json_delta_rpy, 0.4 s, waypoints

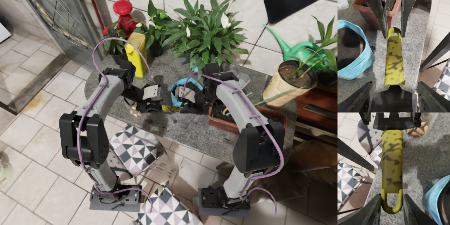R 342 -41 186, -3 63 -78, 100 -4 -7, 25. L 344 63 204, -3 -78 -62, -100 3 0, 51. Camera -15 14 832, 46 1 -89, 4 -100 1

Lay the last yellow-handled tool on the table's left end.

{"right": {"position": {"x": -0.4, "y": 0.7, "z": 1.7}, "rotation": {"roll": 0.3, "pitch": 0.1, "yaw": 0.1}, "grip": 0.12}, "left": {"position": {"x": -1.5, "y": -27.1, "z": -18.2}, "rotation": {"roll": -0.4, "pitch": 0.3, "yaw": 0.0}}}
